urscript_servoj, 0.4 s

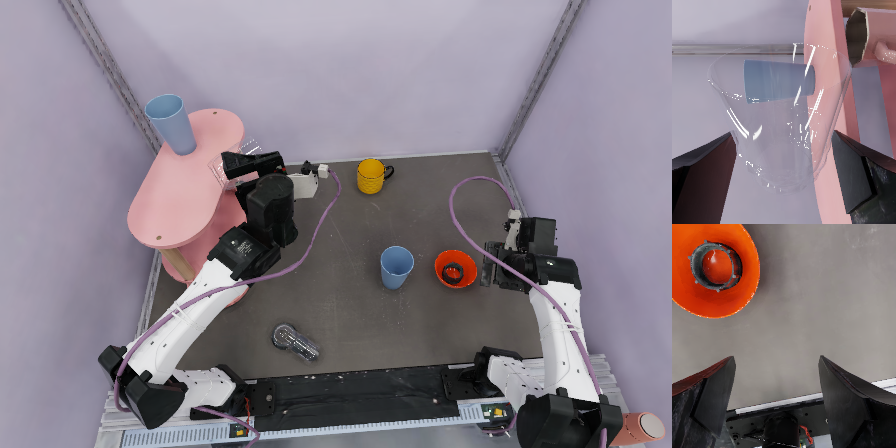R joints -14 56 54 -59 -1 0, 200 -354 154, 47 -11 -88, -24 -97 0, 67. L joints -42 76 83 -16 -59 80, 354 217 433, 95 30 -9, -7 -8 -99, 75. Camera -138 42 972, 55 -2 -84, -7 -100 -2
servoj([-0.2431, 0.9725, 0.9359, -1.0222, -0.0094, 0.0043]) # right
rq_move(64) # right
servoj([-0.7303, 1.3247, 1.4414, -0.2764, -1.0266, 1.3943]) # left
rq_move(41) # left

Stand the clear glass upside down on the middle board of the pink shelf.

rq_move(66) # right
servoj([-0.8058, 1.4307, 1.4697, -0.6204, -1.1313, 1.6617]) # left
rq_move(159) # left
